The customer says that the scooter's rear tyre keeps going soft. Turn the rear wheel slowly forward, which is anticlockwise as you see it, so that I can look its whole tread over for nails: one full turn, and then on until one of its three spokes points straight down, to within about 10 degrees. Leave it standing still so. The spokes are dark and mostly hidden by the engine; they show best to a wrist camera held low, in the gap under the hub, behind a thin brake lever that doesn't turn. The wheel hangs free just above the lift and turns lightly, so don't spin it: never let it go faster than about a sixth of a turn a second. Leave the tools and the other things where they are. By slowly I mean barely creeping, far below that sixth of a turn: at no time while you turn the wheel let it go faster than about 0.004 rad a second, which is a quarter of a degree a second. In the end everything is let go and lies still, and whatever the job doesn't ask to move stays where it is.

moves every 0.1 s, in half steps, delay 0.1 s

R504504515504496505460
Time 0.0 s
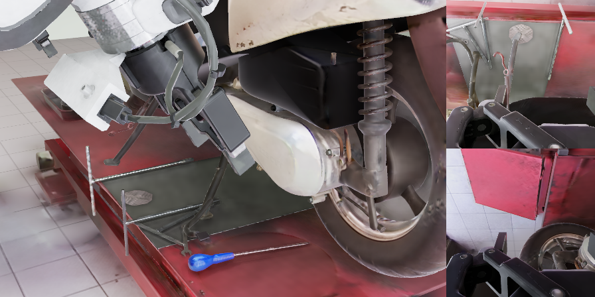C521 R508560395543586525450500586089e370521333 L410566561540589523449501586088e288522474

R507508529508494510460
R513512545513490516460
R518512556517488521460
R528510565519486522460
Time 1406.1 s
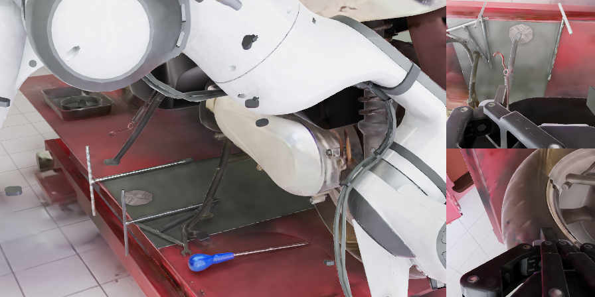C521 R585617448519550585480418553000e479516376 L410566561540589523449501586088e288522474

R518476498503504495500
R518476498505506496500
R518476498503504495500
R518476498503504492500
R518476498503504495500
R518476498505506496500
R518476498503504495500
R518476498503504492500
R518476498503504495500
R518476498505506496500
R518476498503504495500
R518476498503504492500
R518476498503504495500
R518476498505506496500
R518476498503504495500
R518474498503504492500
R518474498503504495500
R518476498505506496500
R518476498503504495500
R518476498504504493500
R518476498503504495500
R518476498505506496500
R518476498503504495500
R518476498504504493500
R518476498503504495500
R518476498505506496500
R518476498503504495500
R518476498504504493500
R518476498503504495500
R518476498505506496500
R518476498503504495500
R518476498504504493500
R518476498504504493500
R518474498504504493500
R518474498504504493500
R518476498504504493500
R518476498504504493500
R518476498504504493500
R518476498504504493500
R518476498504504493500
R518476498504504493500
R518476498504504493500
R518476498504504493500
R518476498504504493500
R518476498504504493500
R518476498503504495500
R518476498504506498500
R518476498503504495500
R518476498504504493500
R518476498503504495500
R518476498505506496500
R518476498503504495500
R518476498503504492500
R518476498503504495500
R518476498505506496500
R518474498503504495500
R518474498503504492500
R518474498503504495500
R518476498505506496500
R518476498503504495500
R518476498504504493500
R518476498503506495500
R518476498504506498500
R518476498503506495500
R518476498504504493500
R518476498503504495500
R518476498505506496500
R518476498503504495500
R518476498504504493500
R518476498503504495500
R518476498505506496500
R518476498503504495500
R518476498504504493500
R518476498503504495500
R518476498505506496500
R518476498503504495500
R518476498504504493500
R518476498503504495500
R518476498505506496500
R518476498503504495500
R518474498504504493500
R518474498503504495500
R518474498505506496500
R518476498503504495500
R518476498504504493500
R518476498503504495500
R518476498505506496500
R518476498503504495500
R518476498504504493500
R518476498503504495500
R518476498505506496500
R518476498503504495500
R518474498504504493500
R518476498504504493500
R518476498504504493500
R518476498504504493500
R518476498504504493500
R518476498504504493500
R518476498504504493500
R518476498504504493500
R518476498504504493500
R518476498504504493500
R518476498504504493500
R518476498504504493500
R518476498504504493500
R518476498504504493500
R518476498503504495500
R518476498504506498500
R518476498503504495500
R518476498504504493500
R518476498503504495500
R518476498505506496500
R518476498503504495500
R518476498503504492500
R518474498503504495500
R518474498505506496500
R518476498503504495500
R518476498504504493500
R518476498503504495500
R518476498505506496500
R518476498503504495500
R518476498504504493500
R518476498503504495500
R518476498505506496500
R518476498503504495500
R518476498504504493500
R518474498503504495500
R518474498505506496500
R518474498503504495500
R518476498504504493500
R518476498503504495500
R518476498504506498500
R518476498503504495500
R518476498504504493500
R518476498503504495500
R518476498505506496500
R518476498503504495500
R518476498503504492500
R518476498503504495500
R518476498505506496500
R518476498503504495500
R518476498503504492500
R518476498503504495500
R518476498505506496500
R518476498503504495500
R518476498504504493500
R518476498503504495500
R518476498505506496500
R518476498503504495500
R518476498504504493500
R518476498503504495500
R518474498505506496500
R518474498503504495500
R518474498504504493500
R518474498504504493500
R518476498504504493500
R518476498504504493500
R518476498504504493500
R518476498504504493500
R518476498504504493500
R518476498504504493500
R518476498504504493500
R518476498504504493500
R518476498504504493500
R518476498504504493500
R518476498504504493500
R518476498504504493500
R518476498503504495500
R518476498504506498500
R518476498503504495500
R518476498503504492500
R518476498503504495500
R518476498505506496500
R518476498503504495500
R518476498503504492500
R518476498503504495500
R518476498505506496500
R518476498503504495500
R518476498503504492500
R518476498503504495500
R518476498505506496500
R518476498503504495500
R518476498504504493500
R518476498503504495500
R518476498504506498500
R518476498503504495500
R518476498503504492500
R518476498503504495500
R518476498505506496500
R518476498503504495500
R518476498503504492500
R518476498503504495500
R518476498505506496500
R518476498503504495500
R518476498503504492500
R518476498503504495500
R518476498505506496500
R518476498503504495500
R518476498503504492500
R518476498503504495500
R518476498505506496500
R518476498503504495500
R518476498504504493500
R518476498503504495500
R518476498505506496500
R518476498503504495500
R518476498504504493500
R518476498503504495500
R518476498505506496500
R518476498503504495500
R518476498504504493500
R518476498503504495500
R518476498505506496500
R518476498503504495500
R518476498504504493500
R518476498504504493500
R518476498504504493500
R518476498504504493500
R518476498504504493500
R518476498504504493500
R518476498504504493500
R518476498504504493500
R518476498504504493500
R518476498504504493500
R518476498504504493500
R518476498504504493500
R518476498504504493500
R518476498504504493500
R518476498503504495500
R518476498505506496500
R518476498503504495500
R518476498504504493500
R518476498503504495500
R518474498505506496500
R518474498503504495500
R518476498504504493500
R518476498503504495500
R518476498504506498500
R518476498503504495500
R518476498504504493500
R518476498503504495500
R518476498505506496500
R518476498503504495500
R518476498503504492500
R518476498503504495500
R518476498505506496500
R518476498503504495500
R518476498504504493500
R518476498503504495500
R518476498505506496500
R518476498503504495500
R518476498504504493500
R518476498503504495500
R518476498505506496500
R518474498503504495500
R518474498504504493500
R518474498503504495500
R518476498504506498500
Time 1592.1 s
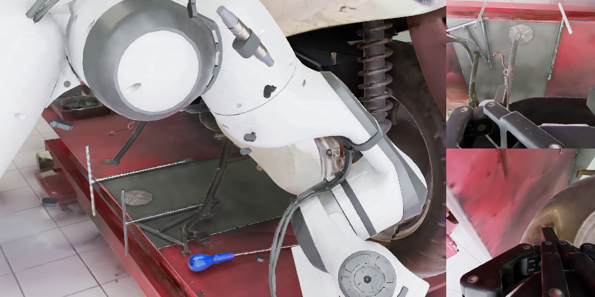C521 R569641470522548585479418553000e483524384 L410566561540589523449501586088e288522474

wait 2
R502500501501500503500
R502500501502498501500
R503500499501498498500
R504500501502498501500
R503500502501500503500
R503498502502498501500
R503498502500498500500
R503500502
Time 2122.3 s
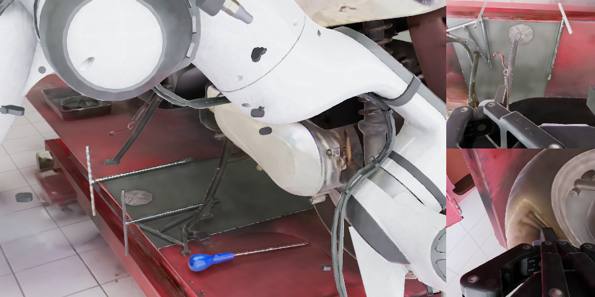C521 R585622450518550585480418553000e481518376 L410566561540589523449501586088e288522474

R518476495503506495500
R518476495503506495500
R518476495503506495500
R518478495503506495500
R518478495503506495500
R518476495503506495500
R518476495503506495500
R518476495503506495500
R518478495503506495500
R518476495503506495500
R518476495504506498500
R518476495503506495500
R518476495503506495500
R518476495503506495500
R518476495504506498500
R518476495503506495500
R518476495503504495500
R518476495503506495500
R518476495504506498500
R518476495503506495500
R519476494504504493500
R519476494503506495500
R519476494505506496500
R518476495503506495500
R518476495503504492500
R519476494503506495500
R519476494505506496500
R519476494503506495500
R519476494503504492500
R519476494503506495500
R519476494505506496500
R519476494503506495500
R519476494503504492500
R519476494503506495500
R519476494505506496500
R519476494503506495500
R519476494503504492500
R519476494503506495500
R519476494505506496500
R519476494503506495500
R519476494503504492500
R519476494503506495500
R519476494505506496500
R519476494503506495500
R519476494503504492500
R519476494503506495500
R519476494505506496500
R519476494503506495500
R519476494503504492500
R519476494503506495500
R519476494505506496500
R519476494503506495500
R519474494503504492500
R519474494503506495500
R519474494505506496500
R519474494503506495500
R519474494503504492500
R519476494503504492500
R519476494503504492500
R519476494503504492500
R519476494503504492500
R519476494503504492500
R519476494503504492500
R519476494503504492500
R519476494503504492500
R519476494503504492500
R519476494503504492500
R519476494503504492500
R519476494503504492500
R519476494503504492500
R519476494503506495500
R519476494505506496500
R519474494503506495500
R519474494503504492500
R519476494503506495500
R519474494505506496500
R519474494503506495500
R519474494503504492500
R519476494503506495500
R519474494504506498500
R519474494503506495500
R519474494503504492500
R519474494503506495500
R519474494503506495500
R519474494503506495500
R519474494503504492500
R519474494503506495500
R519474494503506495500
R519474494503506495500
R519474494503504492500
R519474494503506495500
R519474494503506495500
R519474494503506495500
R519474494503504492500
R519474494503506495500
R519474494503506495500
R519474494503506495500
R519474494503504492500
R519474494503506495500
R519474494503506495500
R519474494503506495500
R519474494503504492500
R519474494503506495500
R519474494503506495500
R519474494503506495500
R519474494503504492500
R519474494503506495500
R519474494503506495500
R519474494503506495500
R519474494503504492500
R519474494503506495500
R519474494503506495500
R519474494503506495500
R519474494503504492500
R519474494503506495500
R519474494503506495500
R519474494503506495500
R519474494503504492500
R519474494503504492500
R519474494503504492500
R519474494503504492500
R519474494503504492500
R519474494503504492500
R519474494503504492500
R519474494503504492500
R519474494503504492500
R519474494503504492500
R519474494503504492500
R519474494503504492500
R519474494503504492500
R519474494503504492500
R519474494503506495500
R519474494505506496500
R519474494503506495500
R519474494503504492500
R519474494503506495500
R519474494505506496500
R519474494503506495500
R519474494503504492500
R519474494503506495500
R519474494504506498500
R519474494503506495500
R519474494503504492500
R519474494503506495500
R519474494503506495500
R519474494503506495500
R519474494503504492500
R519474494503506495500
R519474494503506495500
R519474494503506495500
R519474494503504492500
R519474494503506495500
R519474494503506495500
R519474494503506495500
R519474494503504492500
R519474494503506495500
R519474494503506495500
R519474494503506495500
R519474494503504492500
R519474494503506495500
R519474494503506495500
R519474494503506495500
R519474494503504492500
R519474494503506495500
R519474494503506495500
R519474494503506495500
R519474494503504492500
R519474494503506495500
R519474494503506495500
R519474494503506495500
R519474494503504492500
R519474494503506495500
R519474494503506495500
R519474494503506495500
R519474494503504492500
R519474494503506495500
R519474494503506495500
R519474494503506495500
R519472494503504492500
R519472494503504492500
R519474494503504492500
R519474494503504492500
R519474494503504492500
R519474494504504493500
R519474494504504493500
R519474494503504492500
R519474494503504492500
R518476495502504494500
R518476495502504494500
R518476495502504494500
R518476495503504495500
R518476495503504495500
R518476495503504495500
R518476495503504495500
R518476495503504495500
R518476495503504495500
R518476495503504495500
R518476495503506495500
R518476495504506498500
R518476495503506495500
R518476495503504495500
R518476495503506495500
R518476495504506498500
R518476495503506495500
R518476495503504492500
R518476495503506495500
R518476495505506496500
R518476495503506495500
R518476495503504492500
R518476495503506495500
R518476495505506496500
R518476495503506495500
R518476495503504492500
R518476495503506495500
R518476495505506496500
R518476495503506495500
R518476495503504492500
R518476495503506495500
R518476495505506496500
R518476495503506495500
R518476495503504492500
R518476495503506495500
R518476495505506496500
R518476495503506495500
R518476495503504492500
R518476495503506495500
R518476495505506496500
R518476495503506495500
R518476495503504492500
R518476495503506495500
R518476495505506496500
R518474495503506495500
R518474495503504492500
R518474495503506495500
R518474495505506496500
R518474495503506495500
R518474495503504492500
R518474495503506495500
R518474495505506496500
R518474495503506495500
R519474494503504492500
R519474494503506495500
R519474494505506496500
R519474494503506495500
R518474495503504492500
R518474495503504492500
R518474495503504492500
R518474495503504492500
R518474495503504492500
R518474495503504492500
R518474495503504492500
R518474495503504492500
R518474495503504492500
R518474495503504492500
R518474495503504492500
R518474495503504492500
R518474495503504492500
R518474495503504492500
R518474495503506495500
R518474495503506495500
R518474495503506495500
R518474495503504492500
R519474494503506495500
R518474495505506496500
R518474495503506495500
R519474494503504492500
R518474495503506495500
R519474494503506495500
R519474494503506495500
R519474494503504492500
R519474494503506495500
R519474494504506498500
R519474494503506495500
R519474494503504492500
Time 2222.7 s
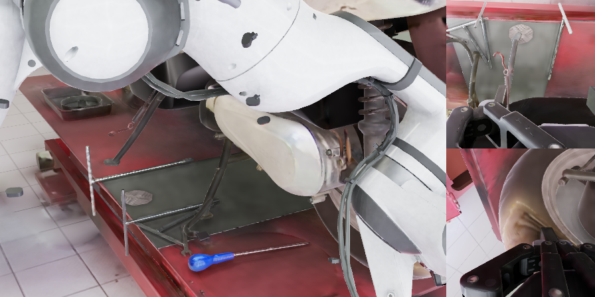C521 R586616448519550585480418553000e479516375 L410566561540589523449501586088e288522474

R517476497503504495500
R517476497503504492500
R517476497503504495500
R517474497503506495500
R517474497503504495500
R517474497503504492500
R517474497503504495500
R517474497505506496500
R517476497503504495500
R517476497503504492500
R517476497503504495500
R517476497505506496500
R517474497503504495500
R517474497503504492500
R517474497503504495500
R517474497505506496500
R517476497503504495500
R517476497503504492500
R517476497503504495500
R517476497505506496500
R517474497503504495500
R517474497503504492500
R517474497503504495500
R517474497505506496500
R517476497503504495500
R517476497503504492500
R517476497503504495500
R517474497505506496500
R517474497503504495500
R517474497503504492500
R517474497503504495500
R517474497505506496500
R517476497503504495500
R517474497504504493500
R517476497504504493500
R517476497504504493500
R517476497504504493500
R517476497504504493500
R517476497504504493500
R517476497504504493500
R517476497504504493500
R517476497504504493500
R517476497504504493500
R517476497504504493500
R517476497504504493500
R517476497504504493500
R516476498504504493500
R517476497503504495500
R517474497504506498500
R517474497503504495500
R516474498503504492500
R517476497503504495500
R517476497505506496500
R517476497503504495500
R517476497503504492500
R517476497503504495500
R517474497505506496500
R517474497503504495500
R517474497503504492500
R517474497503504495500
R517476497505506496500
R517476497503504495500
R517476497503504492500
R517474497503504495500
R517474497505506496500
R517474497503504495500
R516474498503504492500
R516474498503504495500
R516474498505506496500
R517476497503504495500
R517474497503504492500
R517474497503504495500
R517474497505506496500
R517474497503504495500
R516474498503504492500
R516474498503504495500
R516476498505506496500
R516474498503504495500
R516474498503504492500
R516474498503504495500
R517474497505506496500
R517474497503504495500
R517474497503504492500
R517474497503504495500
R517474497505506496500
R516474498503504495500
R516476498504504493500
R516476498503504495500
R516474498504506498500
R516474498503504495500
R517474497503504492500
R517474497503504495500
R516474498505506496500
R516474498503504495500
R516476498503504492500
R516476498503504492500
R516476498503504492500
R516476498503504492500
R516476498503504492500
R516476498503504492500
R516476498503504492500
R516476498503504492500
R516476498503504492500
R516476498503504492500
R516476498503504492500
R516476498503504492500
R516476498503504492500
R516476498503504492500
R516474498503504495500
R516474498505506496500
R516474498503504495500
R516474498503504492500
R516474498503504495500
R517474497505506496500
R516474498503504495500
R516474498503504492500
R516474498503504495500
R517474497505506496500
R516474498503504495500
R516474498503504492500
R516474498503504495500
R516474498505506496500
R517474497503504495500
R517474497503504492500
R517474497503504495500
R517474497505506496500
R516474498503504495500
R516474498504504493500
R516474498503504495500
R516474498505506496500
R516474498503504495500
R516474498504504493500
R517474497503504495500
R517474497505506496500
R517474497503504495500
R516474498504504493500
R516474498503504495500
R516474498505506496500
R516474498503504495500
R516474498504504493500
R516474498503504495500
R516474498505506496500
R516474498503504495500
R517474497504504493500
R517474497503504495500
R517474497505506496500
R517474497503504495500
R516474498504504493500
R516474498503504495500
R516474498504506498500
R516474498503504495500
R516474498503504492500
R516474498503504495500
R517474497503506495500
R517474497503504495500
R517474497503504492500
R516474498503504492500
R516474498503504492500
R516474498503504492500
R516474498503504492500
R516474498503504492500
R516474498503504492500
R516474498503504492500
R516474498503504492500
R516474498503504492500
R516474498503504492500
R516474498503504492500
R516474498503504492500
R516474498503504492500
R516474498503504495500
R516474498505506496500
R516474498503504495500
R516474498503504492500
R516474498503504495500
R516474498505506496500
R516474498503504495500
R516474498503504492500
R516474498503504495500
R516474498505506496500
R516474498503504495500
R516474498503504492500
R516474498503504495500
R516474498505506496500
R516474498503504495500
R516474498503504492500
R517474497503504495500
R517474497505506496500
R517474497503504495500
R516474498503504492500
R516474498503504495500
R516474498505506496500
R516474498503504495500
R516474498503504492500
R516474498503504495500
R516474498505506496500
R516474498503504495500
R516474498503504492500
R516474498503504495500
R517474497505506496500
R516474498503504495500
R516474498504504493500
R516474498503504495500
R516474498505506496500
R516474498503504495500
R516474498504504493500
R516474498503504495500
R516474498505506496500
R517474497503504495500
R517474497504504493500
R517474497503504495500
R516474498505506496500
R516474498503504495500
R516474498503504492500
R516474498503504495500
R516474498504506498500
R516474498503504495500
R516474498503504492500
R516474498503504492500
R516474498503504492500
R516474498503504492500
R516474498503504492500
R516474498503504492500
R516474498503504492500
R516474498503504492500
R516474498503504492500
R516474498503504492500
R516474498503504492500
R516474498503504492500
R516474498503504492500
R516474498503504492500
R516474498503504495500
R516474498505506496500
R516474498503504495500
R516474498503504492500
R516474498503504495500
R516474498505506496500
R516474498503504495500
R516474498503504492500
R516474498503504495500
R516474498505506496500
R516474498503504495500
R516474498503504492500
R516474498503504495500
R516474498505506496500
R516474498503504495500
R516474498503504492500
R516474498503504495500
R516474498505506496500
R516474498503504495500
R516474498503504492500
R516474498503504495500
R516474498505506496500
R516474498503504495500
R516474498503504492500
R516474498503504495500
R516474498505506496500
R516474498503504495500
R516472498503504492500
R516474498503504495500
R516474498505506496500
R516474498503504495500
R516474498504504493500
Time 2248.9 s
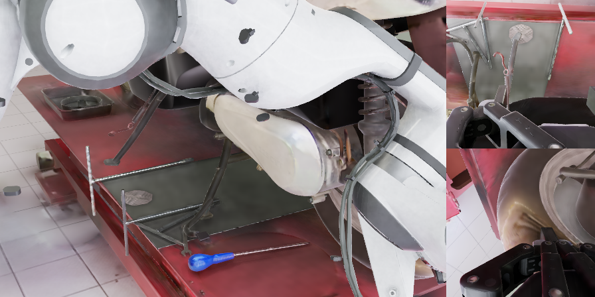C521 R587614447519550585480418553000e478515375 L410566561540589523449501586088e288522474

R516474498503504495500
R516474498504506498500
R516474498503504495500
R516474498504504493500
R516474498503504495500
R516474498505506496500
R516474498503504495500
R516474498503504492500
R516474498503504495500
R516474498505506496500
R516474498503504495500
R516474498503504492500
R516474498503504495500
R516474498505506496500
R516474498503504495500
R516474498503504492500
R516474498503504492500
R516474498503504492500
R516474498503504492500
R516474498503504492500
R516474498503504492500
R516474498503504492500
R516474498503504492500
R516474498503504492500
R516474498503504492500
R516474498503504492500
R516474498503504492500
R516474498503504492500
R516474498503504492500
R516474498503504495500
R516474498505506496500
R516474498503504495500
R516474498503504492500
R516474498503504495500
R516474498505506496500
R516474498503504495500
R516474498503504492500
R516474498503504495500
R516474498505506496500
R516474498503504495500
R516472498504504493500
R516472498503504495500
R516474498505506496500
R516474498503504495500
R516474498504504493500
R516474498503504495500
R516474498505506496500
R516474498503504495500
R516474498504504493500
R516474498503504495500
R516474498505506496500
R516474498503504495500
R516474498504504493500
R516474498503504495500
R516474498505506496500
R516472498503504495500
R516472498504504493500
R516472498503504495500
R516474498504506498500
R516474498503504495500
R516474498504504493500
R516474498503504495500
R516474498505506496500
R516474498503504495500
R516474498503504492500
R516474498503504495500
R516474498505506496500
R516474498503504495500
R516474498503504492500
R516474498503504495500
R516474498505506496500
R516474498503504495500
R516474498503504492500
R516474498503504495500
R516474498505506496500
R516474498503504495500
R516474498503504492500
R516474498504504493500
R516474498504504493500
R516474498504504493500
R516474498504504493500
R516474498504504493500
R516474498504504493500
R516474498504504493500
R516474498504504493500
R516474498504504493500
R516474498504504493500
R516474498504504493500
R516474498504504493500
R516474498504504493500
R516474498503504495500
R516474498505506496500
R516474498503504495500
R516474498504504493500
R516474498503504495500
R516474498505506496500
R516474498503504495500
R516474498504504493500
R516474498503504495500
R516474498505506496500
R516474498503504495500
R516474498504504493500
R516474498503504495500
R516474498505506496500
R516474498503504495500
R516474498504504493500
R516474498503504495500
R516474498505506496500
R516474498503504495500
R516474498504504493500
R516472498503504495500
R516472498505506496500
R516472498503504495500
R516474498504504493500
R516474498503504495500
R516474498504506498500
R516474498503504495500
R516474498503504492500
R516474498503504495500
R516474498505506496500
R516474498503504495500
R516474498503504492500
R516474498503504495500
R516474498505506496500
R516474498503504495500
R516474498503504492500
R516474498503504495500
R516474498505506496500
R516474498503504495500
R516474498504504493500
R516474498503504495500
R516474498505506496500
R516474498503504495500
R516474498504504493500
R516474498503504495500
R516474498505506496500
R516474498503504495500
R516474498504504493500
R516474498504504493500
R516474498504504493500
R516474498504504493500
R516474498504504493500
R516474498504504493500
R516474498504504493500
R516474498504504493500
R516474498504504493500
R516474498504504493500
R516474498504504493500
R516474498504504493500
R516474498504504493500
R516474498504504493500
R516474498503504495500
R516474498505506496500
R516474498503504495500
R516474498504504493500
R516474498503504495500
R516474498505506496500
R516474498503504495500
R516474498504504493500
R516474498503504495500
R516474498504506498500
R516474498503504495500
R516474498503504492500
R516474498503504495500
R516474498505506496500
R516474498503504495500
R516474498503504492500
R516474498503504495500
R516474498505506496500
R516474498503504495500
R516474498503504492500
R516474498503504495500
R516474498505506496500
R516474498503504495500
R516474498503504492500
R516474498503504495500
R516474498505506496500
R516474498503504495500
R516474498504504493500
R516474498503504495500
R516474498505506496500
R516474498503504495500
R516474498504504493500
R516474498503504495500
R516474498505506496500
R516474498503504495500
R516474498504504493500
R516474498503504495500
R516474498505506496500
R516474498503504495500
R516474498504504493500
R516474498503504495500
R516474498505506496500
R516474498503504495500
R516474498504504493500
R516474498503504495500
R516474498505506496500
R516474498503504495500
R516474498504504493500
R516474498504504493500
R516474498504504493500
R516474498504504493500
R516474498504504493500
R516474498504504493500
R516474498504504493500
R516474498504504493500
R516474498504504493500
R516474498504504493500
R516474498504504493500
R516474498504504493500
R516474498504504493500
R516474498504504493500
R516474498503504495500
R516474498504506498500
R516474498503504495500
R516474498503504492500
R516474498503504495500
R516474498505506496500
R516474498503504495500
R516474498503504492500
R516474498503504495500
R516474498505506496500
R516474498503504495500
R516474498503504492500
R516474498503504495500
R516474498505506496500
R516474498503504495500
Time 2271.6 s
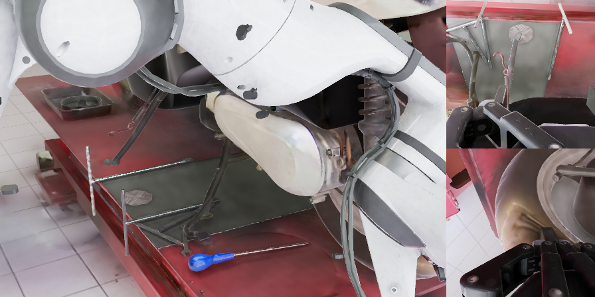C521 R587613447519550585480418553000e478515374 L410566561540589523449501586088e288522474

R516474498503504492500
R516474498503504495500
R516474498505506496500
R516474498503504495500
R516474498504504493500
R516474498503504495500
R516474498505506496500
R516474498503504495500
R516476498504504493500
R516474498503504495500
R516474498505506496500
R516474498503504495500
R516474498504504493500
R516474498503504495500
R516474498505506496500
R516474498503504495500
R516474498504504493500
R516474498503504495500
R516474498504506498500
R516474498503504495500
R516474498503504492500
R516474498503504495500
R516474498505506496500
R516476498503504495500
R516476498503504492500
R516476498503504495500
R516474498505506496500
R516474498503504495500
R516474498503504492500
R516474498503504495500
R516474498505506496500
R514476500503504495500
R514474500503504492500
R514476500503504492500
R514476500503504492500
R514476500503504492500
R514476500503504492500
R514476500503504492500
R514476500503504492500
R514476500503504492500
R514476500503504492500
R514476500503504492500
R514476500503504492500
R514476500503504492500
R514476500503504492500
R514476500503504492500
R514474500503504495500
R514474500505506496500
R514474500503504495500
R514474500503504492500
R514474500503504495500
R516474498505506496500
R516474498503504495500
R516474498504504493500
R514474500503504495500
R514474500505506496500
R514474500503504495500
R516474498504504493500
R514474500503504495500
R514474500505506496500
R514474500503504495500
R514474500504504493500
R516474498503504495500
R516474498505506496500
R516474498503504495500
R516474498504504493500
R516474498503504495500
R516474498505506496500
R516474498503504495500
R516474498504504493500
R516474498503504495500
R514474500505506496500
R516474498503504495500
R516474498504504493500
R516474498503504495500
R516474498505506496500
R516474498503504495500
R516474498504504493500
R516474498503504495500
R514474500504506498500
R516474498503504495500
R514474500503504492500
R514474500503504495500
R514474500505506496500
R514474500503504495500
R516474498503504492500
R516474498503504495500
R516474498505506496500
R514474500503504495500
R514474500503504492500
R514474500503504495500
R514474500505506496500
R514474500503504495500
R514474500503504492500
R514474500503504492500
R514474500503504492500
R514474500503504492500
R514474500503504492500
R514476500503504492500
R514476500503504492500
R514476500503504492500
R514476500503504492500
R514476500503504492500
R514476500503504492500
R514476500503504492500
R514476500503504492500
R514476500503504492500
R514476500503504495500
R514476500505506496500
R514476500503504495500
R514476500503504492500
R514474500503504495500
R514474500505506496500
R514474500503504495500
R514474500503504492500
R514474500503504495500
R514474500505506496500
R514474500503504495500
R514474500504504493500
R514474500503504495500
R514474500505506496500
R514474500503504495500
R514474500504504493500
R514474500503504495500
R514474500505506496500
R514474500503504495500
R514474500504504493500
R514474500503504495500
R514474500505506496500
R514474500503504495500
R514474500504504493500
R514474500503504495500
R514474500505506496500
R514474500503504495500
R514474500504504493500
R514474500503504495500
R514474500505506496500
R514474500503504495500
R514474500504504493500
R514474500503504495500
R516474498505506496500
R516474498503504495500
R516474498504504493500
R516474498503504495500
R516474498505506496500
R514474500503504495500
R514474500504504493500
R514474500503504495500
R514474500504506498500
R514474500503504495500
R514474500503504492500
R516474498503504495500
R516474498505506496500
R514474500503504495500
R514474500503504492500
R514474500503504492500
R514474500503504492500
R514474500503504492500
R514474500503504492500
R514474500503504492500
R514474500503504492500
R514474500503504492500
R514474500503504492500
R514474500503504492500
R514476500503504492500
R514476500503504492500
R514476500503504492500
R514476500503504492500
R514476500503504495500
R514476500505506496500
R514476500503504495500
R514476500503504492500
R514474500503504495500
R514474500505506496500
R514474500503504495500
R514474500503504492500
R514474500503504495500
R514474500505506496500
R514474500503504495500
R514474500503504492500
R514474500503504495500
R514474500504506498500
R514474500503504495500
R514474500503504492500
R514474500503504495500
R514474500503504495500
R514476500503504495500
R514476500503504492500
R514476500503504495500
R514476500505504496500
R514476500503504495500
R514474500503504492500
R514474500503504495500
R514474500505504496500
R514474500503504495500
R514474500503504492500
R514474500503504495500
R514474500505504496500
R514476500503504495500
R514476500503504492500
R514476500503504495500
R514474500505504496500
R514474500503504495500
R514474500503504492500
R514474500503504495500
R514474500505504496500
R514474500503504495500
R514474500503504492500
R514476500503504495500
R514476500505504496500
R514476500503504495500
R514474500503504492500
R514474500503504495500
R514474500505504496500
R514474500503504495500
R514474500503504492500
R514476500503504492500
R514476500503504492500
R514476500503504492500
R514476500503504492500
R514476500503504492500
R514476500503504492500
R514476500503504492500
R514476500503504492500
R514476500503504492500
R514476500503504492500
R514476500503504492500
R514476500503504492500
R514476500503504492500
R514476500503504495500
R514476500504504498500
R514476500503504495500
R514476500503504492500
R514476500503504495500
R514474500505504496500
R514474500503504495500
R514474500503504492500
R514474500503504495500
R514476500505504496500
R514476500503504495500
R514474500503504492500
R514474500503504495500
R514476500505504496500
R514476500503504495500
R514474500503504492500
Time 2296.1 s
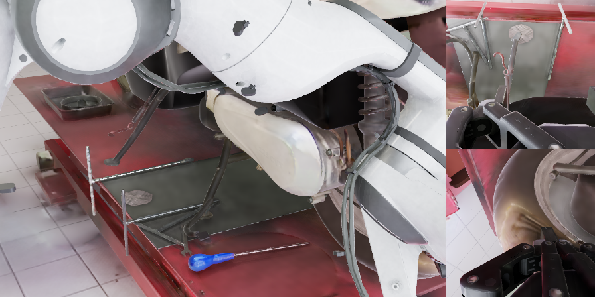C521 R587611446519550585480418553000e477514374 L410566561540589523449501586088e288522474

R514474500503504495500
R514474500505504496500
R514474500503504495500
R514476500503504492500
R514476500503504495500
R514474500505504496500
R514474500503504495500
R514474500503504492500
R514474500503504495500
R514476500504504498500
R514476500503504495500
R514476500503504492500
R514476500503504495500
R514474500505504496500
R514474500503504495500
R514474500503504492500
R514474500503504495500
R514476500505504496500
R514476500503504495500
R514476500503504492500
R514476500503504495500
R514476500505504496500
R514474500503504495500
R514474500503504492500
R514474500503504495500
R514474500505504496500
R514476500503504495500
R514476500503504492500
R514474500503504495500
R514474500505504496500
R514474500503504495500
R514476500503504492500
R514476500503504492500
R514476500503504492500
R514476500503504492500
R514476500503504492500
R514476500503504492500
R514476500503504492500
R514476500503504492500
R514476500503504492500
R514476500503504492500
R514476500503504492500
R514476500503504492500
R514476500503504492500
R514476500503504492500
R514476500503504495500
R514476500504504498500
R514476500503504495500
R514476500503504492500
R514476500503504495500
R514474500505504496500
R514474500503504495500
R514474500503502492500
R514474500503504495500
R514476500505504496500
R514476500503504495500
R514476500503504492500
R514476500503504495500
R514476500504504498500
R514476500503504495500
R514476500503504492500
R514476500503504495500
R514476500505504496500
R514476500503504495500
R514476500503502492500
R514476500503504495500
R514476500505504496500
R514476500503504495500
R514476500503502492500
R514476500503504495500
R514476500505504496500
R514476500503504495500
R514476500503502492500
R514474500503504495500
R514474500505504496500
R514476500503504495500
R514476500503504492500
R514476500503504495500
R514476500505504496500
R514476500503504495500
R514476500503504492500
R514476500503504495500
R514476500505504496500
R514474500503504495500
R514474500503504492500
R514474500503504495500
R514474500505504496500
R514476500503504495500
R514476500503504492500
R514476500503504495500
R514476500504504498500
R514476500503504495500
R514476500503504492500
R514476500503502492500
R514476500503502492500
R514476500503502492500
R514476500503502492500
R514476500503504492500
R514476500503504492500
R514476500504504493500
R514476500504504493500
R514476500504504493500
R514476500504504493500
R514476500504504493500
R514476500504504493500
R514476500504504493500
R514476500503504495500
R514476500505504496500
R514476500503504495500
R514476500504504493500
R514476500503504495500
R514476500505504496500
R514476500503504495500
R514476500504504493500
R514476500503504495500
R514476500505504496500
R514476500503504495500
R514476500504504493500
R514476500503504495500
R514476500505504496500
R514476500503504495500
R514474500504504493500
R514474500503504495500
R514474500505504496500
R514474500503504495500
R514474500504504493500
R514476500503504495500
R514474500504504498500
R514474500503504495500
R514474500503504492500
R514476500503504495500
R514476500505504496500
R514476500503504495500
R514476500503502492500
R514476500503504495500
R514476500505504496500
R514476500503504495500
R514476500503502492500
R514476500503504495500
R514476500505504496500
R514476500503504495500
R514476500504502493500
R514476500503504495500
R514476500505504496500
R514476500503504495500
R514474500504502493500
R514476500503504495500
R514476500505504496500
R514476500503504495500
R514476500503504492500
R514474500503504495500
R514474500505504496500
R514474500503504495500
R514476500503504492500
R514476500503504492500
R514476500504504493500
R514476500504504493500
R514476500504504493500
R514476500504504493500
R514476500504504493500
R514476500504504493500
R514476500504504493500
R514476500504504493500
R514476500504504493500
R514476500504504493500
R514476500504504493500
R514476500504504493500
R514476500503504495500
R514476500504504498500
R514476500503504495500
R514476500503502492500
R514476500503504495500
R514476500505504496500
R514476500503504495500
R514476500503502492500
R514476500503504495500
R514476500505504496500
R514476500503504495500
R514474500503502492500
R514474500503504495500
R514476500505504496500
R514476500503504495500
R513476502504504493500
R513476502503504495500
R513476502505504496500
R513476502503504495500
R513476502504504493500
R513476502503504495500
R513476502504504498500
R514476500503504495500
R514476500504504493500
R514476500503504495500
R514476500505504496500
R514476500503504495500
R514474500503502492500
R514474500503504495500
R514474500505504496500
R513476502503504495500
R513476502504504493500
R513476502503504495500
R513476502505504496500
R513476502503504495500
R513476502504504493500
R513476502503504495500
R513476502505504496500
R513476502503504495500
R513476502504504493500
R513476502503504495500
R514476500505504496500
R513476502503504495500
R513476502504504493500
R513476502503504495500
R513476502505504496500
R514476500503504495500
R513474502504504493500
R513476502504504493500
R513476502504504493500
R513476502504504493500
R514476500504504493500
R513476502504504493500
R513476502504504493500
R514476500504504493500
R513476502504504493500
R513476502504504493500
R513476502504504493500
R514476500504504493500
R513476502504504493500
R513476502504504493500
R513474502503504495500
R514474500505504496500
R513474502503504495500
R513474502504504493500
R513476502503504495500
R513474502504504498500
R514474500503504495500
R514474500504502493500
R514476500503504495500
R513476502505504496500
R513476502503504495500
R513476502503502492500
R513476502503504495500
R513476502505504496500
